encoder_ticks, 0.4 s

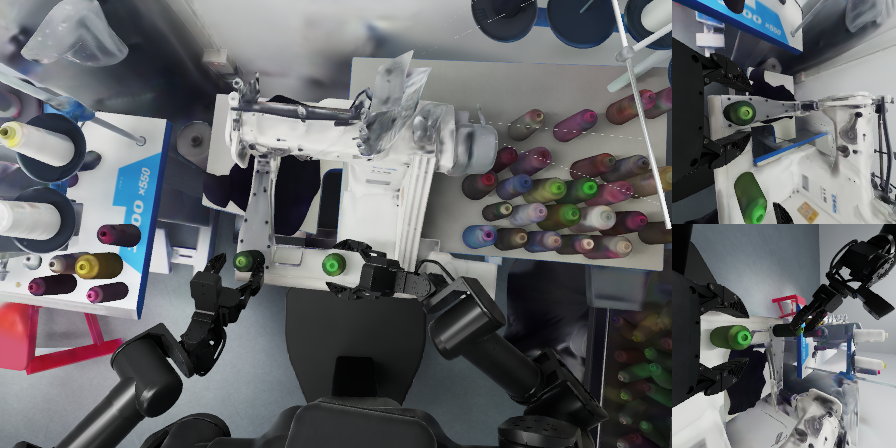R joints 5 -34 36 -139 3 48 43, 262 51 275, 14 80 -58, 98 -18 0, 76. L joints 68 59 25 -152 67 28 36, 270 266 275, 66 -11 -75, -17 -99 0, 75. Camera 296 3 1202, 7 5 -100, 1 -100 -5
2102,1660,2454,466,2077,2591,2532,76,2826,2721,2337,321,2809,2364,2460,75

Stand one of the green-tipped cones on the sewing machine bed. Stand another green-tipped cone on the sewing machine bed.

2109,1651,2437,455,2068,2593,2540,76,2846,2706,2353,310,2794,2363,2447,76
